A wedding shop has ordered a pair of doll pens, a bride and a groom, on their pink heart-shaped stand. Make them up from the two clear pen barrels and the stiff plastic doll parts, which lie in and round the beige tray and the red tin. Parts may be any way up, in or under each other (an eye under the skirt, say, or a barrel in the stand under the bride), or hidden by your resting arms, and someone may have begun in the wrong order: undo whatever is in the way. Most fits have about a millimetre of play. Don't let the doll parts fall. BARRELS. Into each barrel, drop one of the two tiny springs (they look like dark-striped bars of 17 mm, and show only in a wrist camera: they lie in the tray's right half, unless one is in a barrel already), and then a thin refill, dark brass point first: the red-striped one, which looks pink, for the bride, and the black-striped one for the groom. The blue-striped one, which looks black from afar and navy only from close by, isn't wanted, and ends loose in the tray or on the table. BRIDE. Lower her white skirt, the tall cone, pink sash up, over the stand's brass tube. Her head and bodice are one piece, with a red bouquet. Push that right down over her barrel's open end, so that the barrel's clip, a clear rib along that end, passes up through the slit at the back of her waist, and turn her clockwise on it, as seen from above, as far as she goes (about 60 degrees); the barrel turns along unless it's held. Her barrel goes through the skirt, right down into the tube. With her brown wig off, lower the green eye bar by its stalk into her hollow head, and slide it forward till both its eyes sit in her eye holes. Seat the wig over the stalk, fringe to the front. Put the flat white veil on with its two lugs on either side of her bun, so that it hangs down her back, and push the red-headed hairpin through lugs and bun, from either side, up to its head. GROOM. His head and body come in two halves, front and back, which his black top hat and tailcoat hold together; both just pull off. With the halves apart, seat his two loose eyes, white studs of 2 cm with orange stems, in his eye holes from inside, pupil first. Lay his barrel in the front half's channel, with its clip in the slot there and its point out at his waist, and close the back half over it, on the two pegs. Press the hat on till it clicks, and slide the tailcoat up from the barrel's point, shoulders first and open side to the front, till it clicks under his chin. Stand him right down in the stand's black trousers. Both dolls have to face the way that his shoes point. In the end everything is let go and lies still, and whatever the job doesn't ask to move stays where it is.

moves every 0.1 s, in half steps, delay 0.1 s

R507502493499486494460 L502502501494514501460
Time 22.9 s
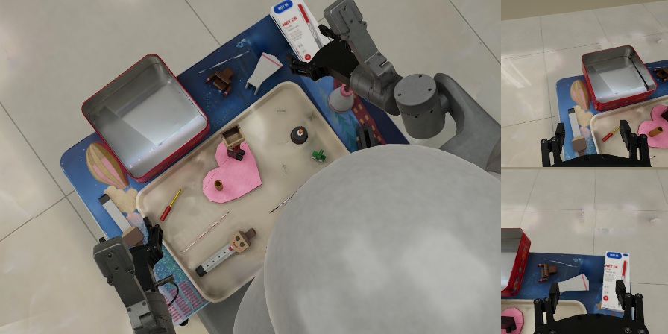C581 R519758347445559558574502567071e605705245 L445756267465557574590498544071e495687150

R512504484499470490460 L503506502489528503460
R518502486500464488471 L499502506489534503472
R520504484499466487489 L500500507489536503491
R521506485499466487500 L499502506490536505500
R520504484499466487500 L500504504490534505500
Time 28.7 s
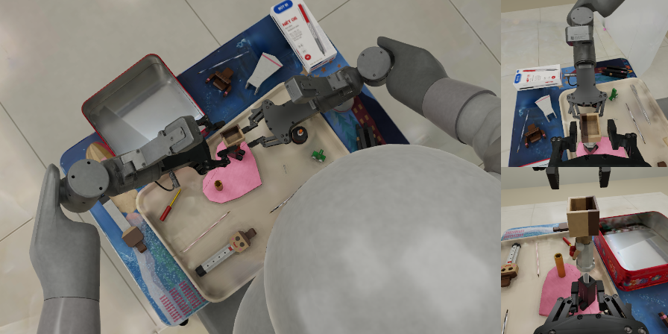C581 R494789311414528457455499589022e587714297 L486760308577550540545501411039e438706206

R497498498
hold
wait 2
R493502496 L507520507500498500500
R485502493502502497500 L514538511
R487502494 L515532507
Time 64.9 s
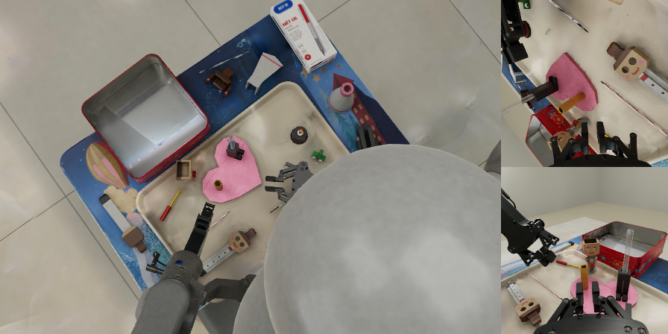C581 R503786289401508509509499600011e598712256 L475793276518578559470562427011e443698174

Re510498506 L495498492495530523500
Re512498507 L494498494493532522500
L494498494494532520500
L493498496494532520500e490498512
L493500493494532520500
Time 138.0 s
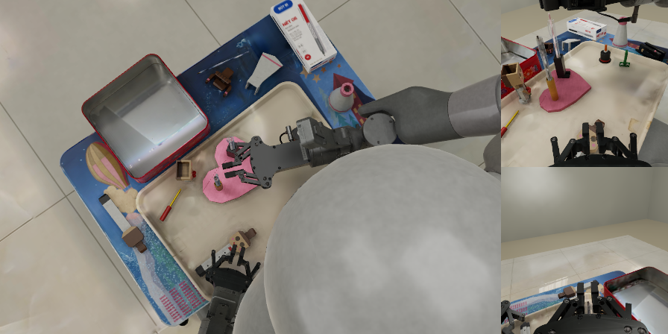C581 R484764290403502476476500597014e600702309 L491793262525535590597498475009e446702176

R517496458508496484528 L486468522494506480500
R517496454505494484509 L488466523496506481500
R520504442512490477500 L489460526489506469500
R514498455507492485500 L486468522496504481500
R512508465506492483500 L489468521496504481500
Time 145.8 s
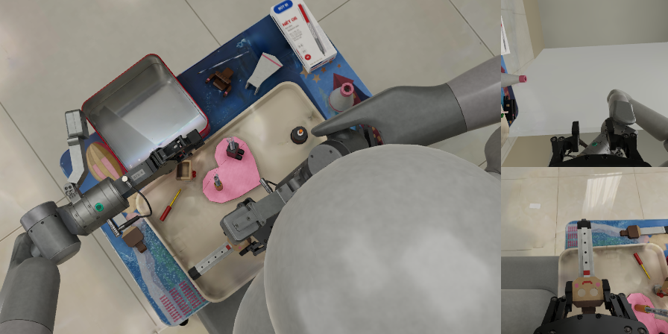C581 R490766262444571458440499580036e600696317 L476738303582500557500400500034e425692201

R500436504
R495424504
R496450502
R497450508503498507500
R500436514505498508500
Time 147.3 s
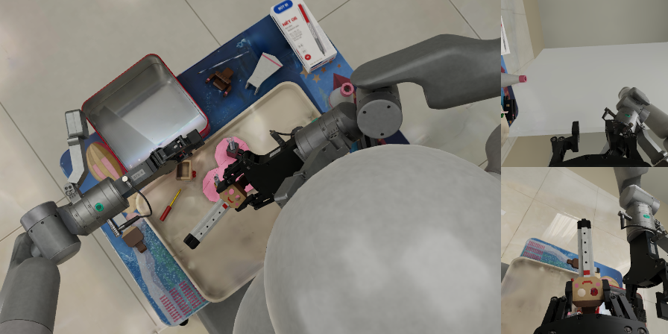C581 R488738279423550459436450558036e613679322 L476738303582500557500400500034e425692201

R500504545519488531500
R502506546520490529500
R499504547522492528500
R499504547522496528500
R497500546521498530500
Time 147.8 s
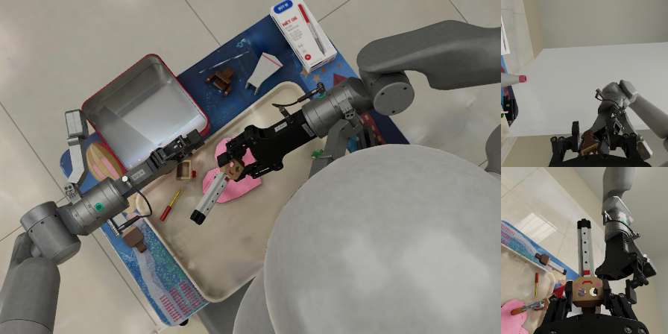C581 R487738290415534459450423540036e614678322 L476738303582500557500400500034e425692201

R497502543521496530500
R497502543522496528500
R497500546522498528500e496524488
R497500543523498531500e491528487
R496502540520498529500
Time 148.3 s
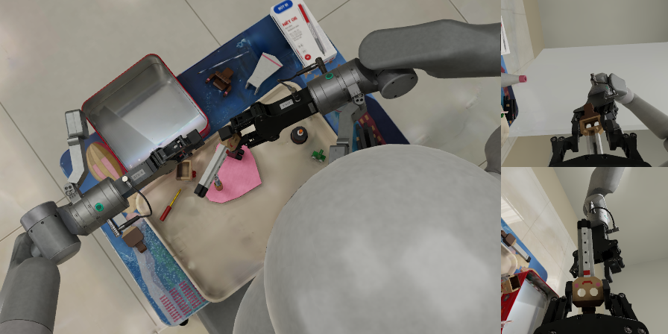C581 R486738301410517461473406520036e613682321 L476738303582500557500400500034e425692201

R498502534517498522500
R495500530513500517500
R496498518508500510500
R498498515506500509500
R497496517507500511500
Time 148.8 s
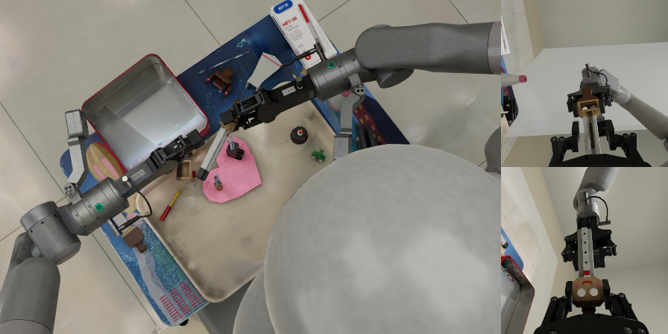C581 R486738307408507461489401508036e610686320 L476738303582500557500400500034e425692201

R496498518508500510500
R497496517508500510500
R497496517508500510500
R497498517508500510500
R496498514507500507500
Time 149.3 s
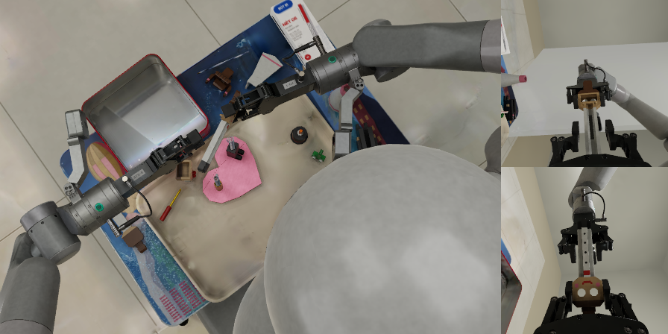C581 R486738310408501460498400502036e608688320 L476738303582500557500400500034e425692201

R497498508
R497496505
R498496503
R498496503
R498498503
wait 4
L515500507
L525500513
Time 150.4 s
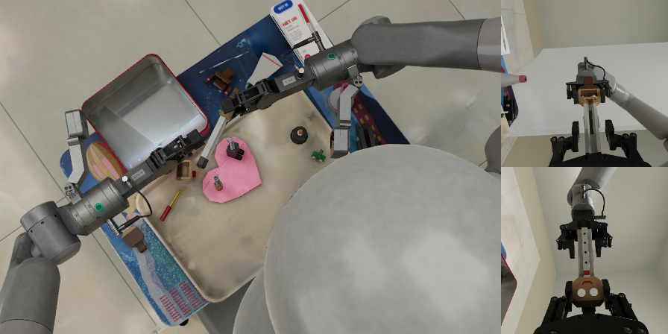C581 R486738312408500461500400499036e607688320 L476738303582500557501400500034e425693202

L526498514
L517498511
L514498508
L511498509
L511498509
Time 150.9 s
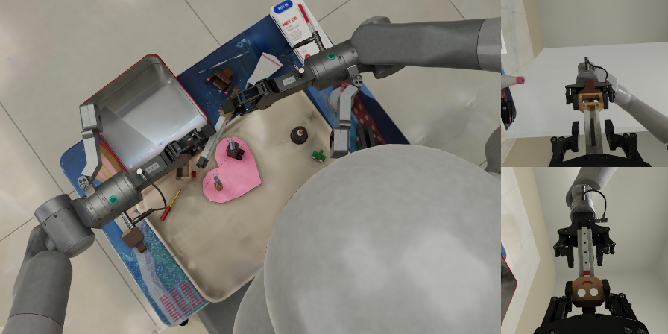C581 R486738312408500461500400499036e607688320 L482738305582500557500400500034e426694203

L509500508
L509500508
L506500506
L504498505
L504498505
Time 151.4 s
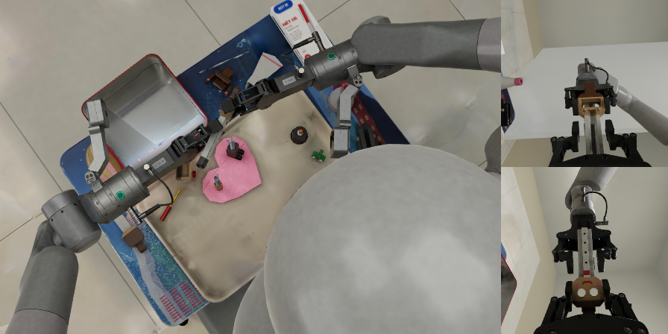C581 R486738312408500461500400499036e607688320 L484738307582500557500400500034e427695204

L503498502500498500495
L500500500500498500495
L498500499500500500490
L497500501500500500490
L497500501500500500490
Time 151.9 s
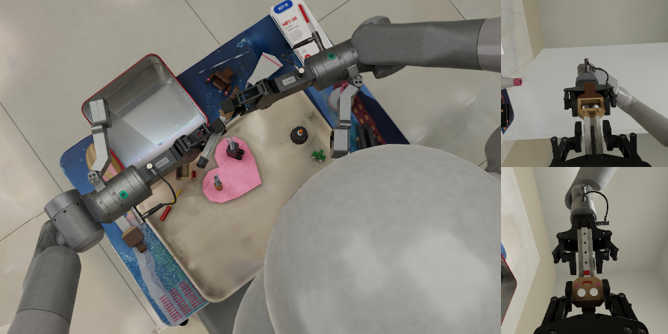C581 R486738312408500461500400499036e607688320 L485738307582500557500400500025e427695204

L497500501500500500490
L497500501500500500490
L497500501500500500495
L499500502500500500495
L499500502500500500495
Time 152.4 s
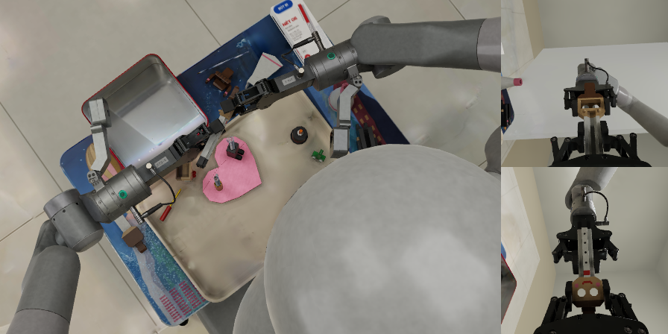C581 R486738312408500461500400499036e607688320 L485738307582500557500400500020e427695204

R500500500498500499514 L499500502500498500505
R501500498498500499513
R501500498500500500509
hold
hold
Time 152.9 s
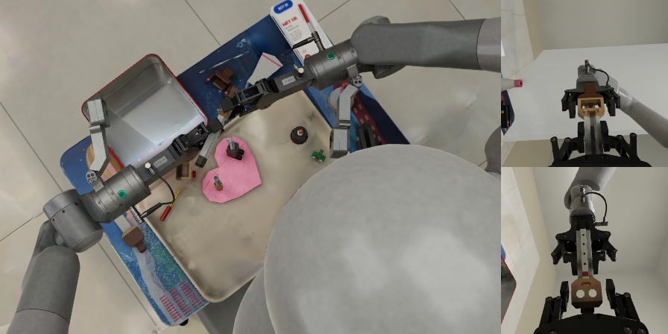C581 R485737312408500461500400499047e608688320 L484738308581500558500400500020e427695204

hold
hold
R519500507
R534500514
R535504515
R520504510
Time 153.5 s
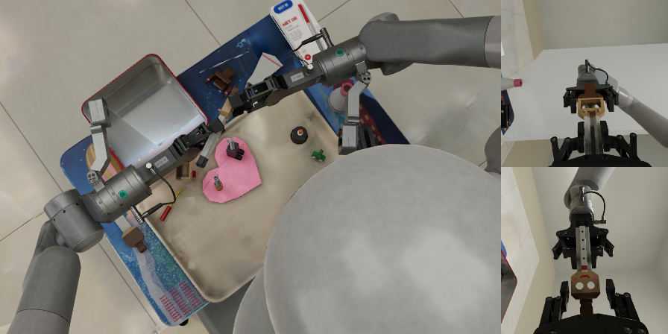C581 R490737313408500461501400499047e609686320 L484738308582500558500400500020e427695204

R516502508
R517500506
R519502507
R516502505
R515504507
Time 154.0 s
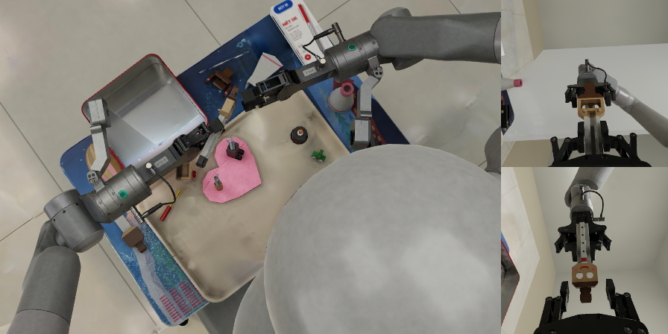C581 R494737315408500461501400499047e611684320 L484738308581500558500400500020e427695204

R515504507
R516504505
R511502502
R506502501
hold
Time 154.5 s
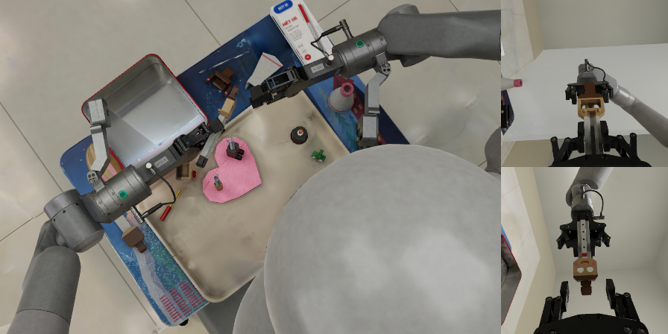C581 R497737317408500461501400499047e612683320 L484738308581500558500400500020e427695203

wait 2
L516500475507500511500
L532500449516498524500
L528500451513500517500
L531500451513500517500
L537500445517500525500
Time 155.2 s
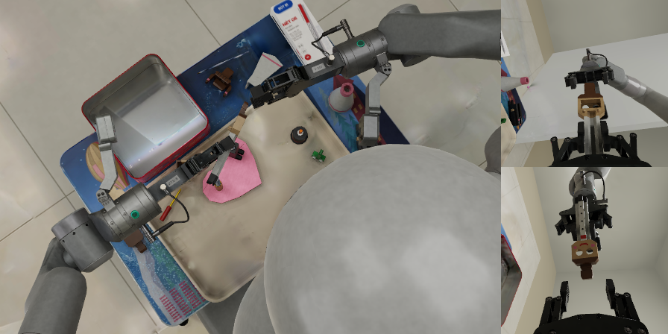C581 R497737317408500461500400499047e612683320 L489738300580506559514401491020e426692195

L531502451510502518500
L532506452512502519500
L538514443518500528500
L528508459508500517500e508488465
L519524469508502517500e511500479
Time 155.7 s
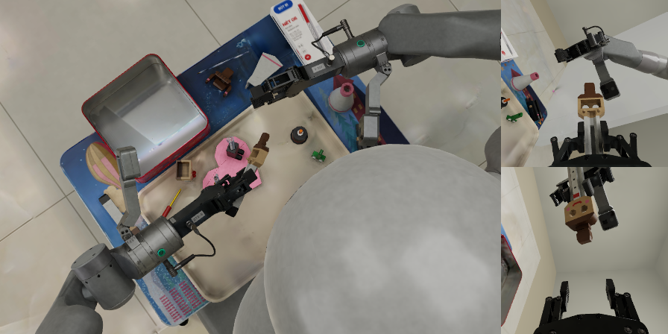C581 R497737317408500461500400499047e612683320 L497740288578515561535409478020e425687185

L517542473518504528500
L516560475517506529500
L512568484515506528500
L507552493509504520500
L507554493509504520500
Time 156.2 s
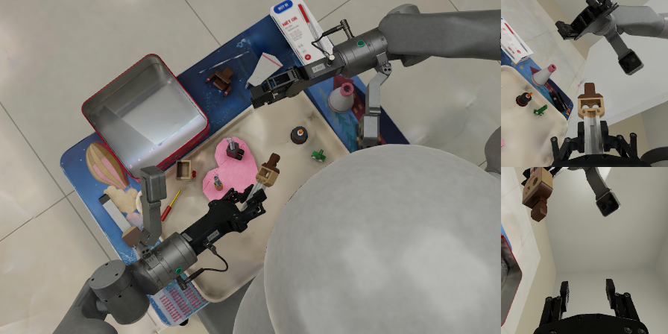C581 R497737317408500461500400499047e612683320 L500752283575525561554424464020e428689183

L505568492515506526500
L506554490508504517500
L505554492507504519500
L505568492514506527500
L507554493510504518500e521524501
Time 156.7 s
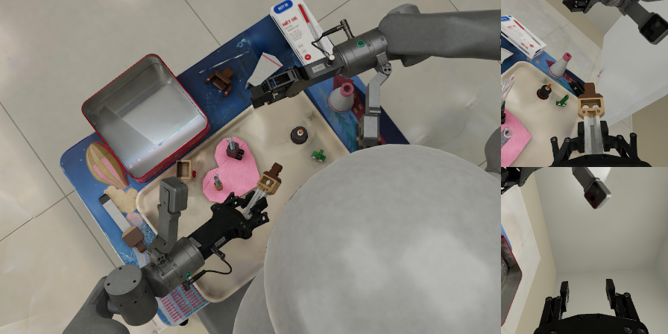C581 R497737317408500461500400499047e612683320 L500767282572533561567441454020e430693185

L507554493510504518500e523526500
L504566493515506526500
L504554493509504520500
L507554493509504520500
L507566493515506526500
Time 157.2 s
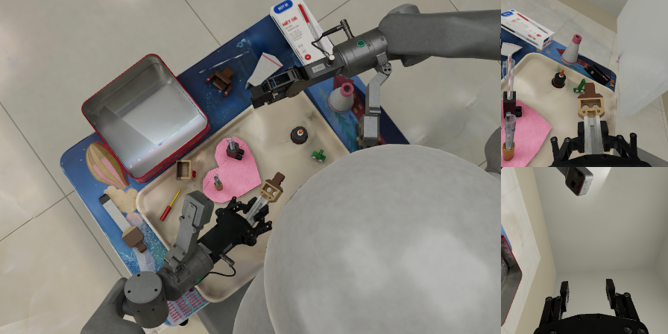C581 R497737317408500461500400499047e612683320 L501781281567540563574461445020e435699187

L508554491510504518500
L508556491507504519500
L505564492510506525500
L508554491509506520500
L507546493509504515500
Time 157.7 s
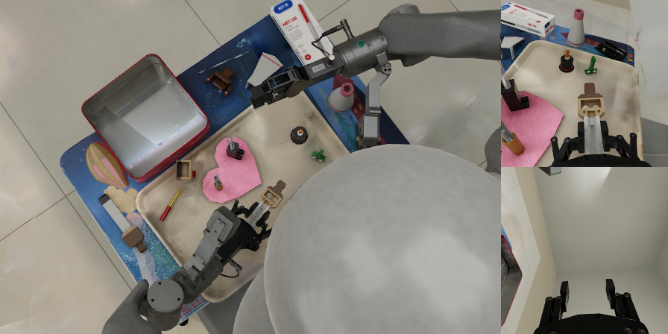C581 R497737317408500461500400499047e612683320 L501795279560547565578484439020e440704190

L507542493508504514500
L508538491506504513500
L504530493504502512500e521514501
L504526493504502509500e519512500
L501520498503500507500
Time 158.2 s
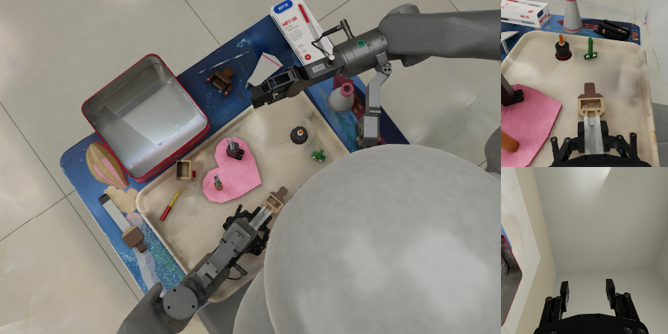C581 R497737317408500461500400499047e612683320 L502804278556549566577498436020e444708192

L500512500
L501510498
L501512498
L504512498
L504512498
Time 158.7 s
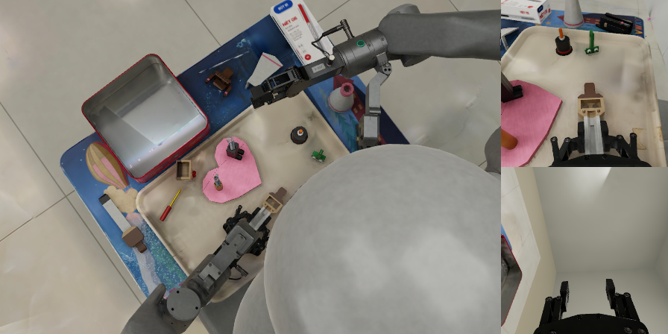C581 R497737317408500461500400499047e612683320 L502807278555550567577500437020e446710193

L502514497
L502512497
L504506498
L505504496
L505504496
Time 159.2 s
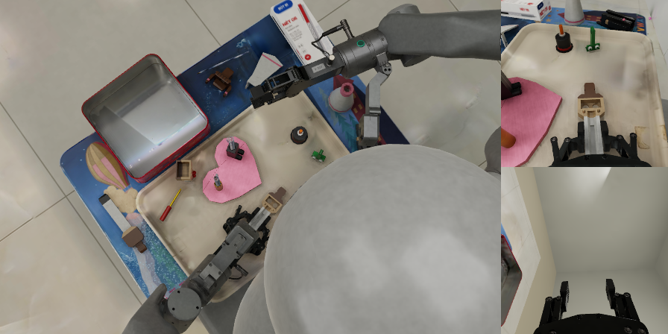C581 R497737317408500461500400499047e612683320 L502809279555550567577500437020e448710194

L505504496
L503502495
L502502497
L502502497
L502502497
L502502497
L502502497
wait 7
L501500498
L501498498
L499498497500502500514
L498498499500500500513
L497498501500500500509
L493500503
L493500503
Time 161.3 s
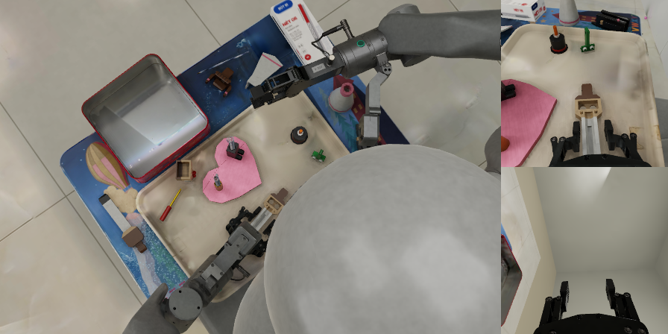C581 R497737317408500461500400499047e612683320 L503809278556550566576500435031e447710194

L493500503
L493500503
L489482495
L484464488
L489452488
L491452487
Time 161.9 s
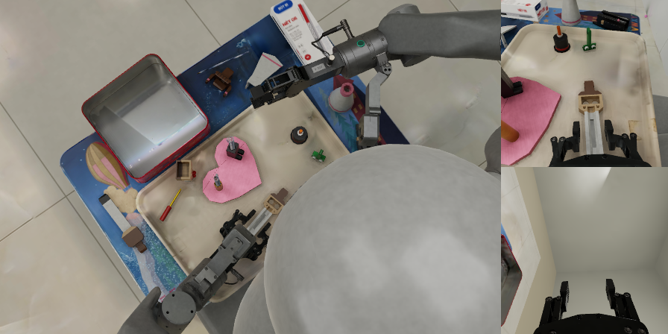C581 R497737317408500461500400499047e612683320 L500805275556551566576500435032e444707191

L496470495
L501486503
L504492505
L504494505
L504494505
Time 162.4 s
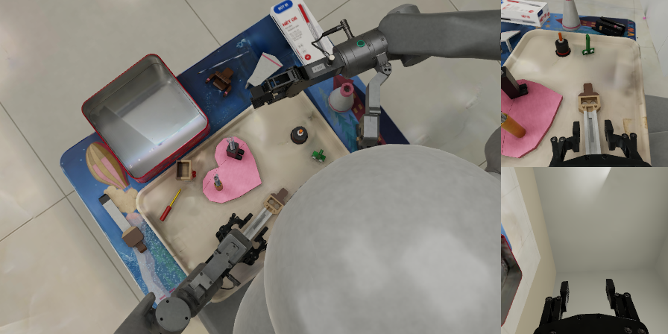C581 R497737317408500461500400499047e612683320 L499801274556551566576500435032e441704188

L503494507
L504494505
L502496504
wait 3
R513520482486502492500 L485484512510490495495
R527540465475506484500 L470468521521482489495
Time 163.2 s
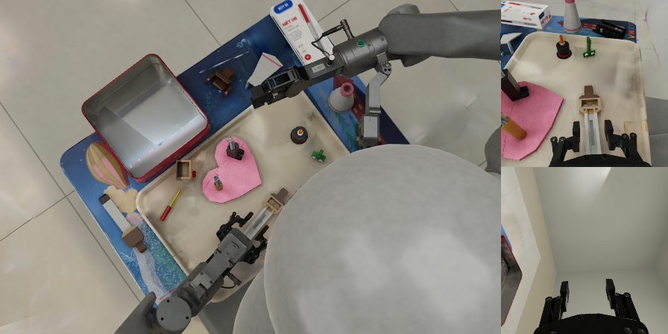C581 R497738317408500461499400501047e613683320 L499799275555548568577500437031e441704187

R522532469481504488500 L476486508513488494491
R523532467481504488500 L475486510513488494493
R528540463473506483500 L467472519521482489500
R523532467480502487500 L475484510513486494500
R521530471481504488500 L478486510511488493500
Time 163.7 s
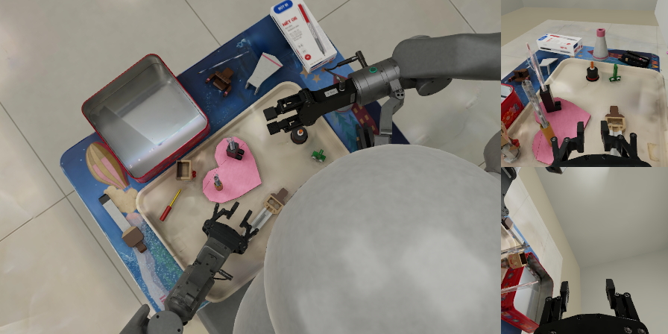C581 R504747309406505465487403521047e616683317 L492792280548531582586503449021e444706186

R527540465475508484500 L469472519521482489500
R523532467482504487500 L475484513513488494500
R523530467481504488500 L476486511511488493500
R528540463473506483500 L467472519521482489500
R523534467480502487500 L479484511513488494500
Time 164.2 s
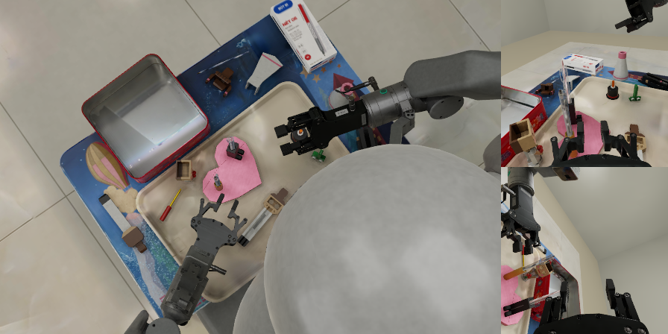C581 R509755302406510469478411539047e618684315 L485785285538514591592503461021e447708187

R519530469481504488500 L478484512511488493500
R525540464475508484500 L465472518520482491500
R521532466481504488500 L478484512513488494500e531516503
R521530466481504488500 L493500503e520508494
R526540462472508485500 L499504497
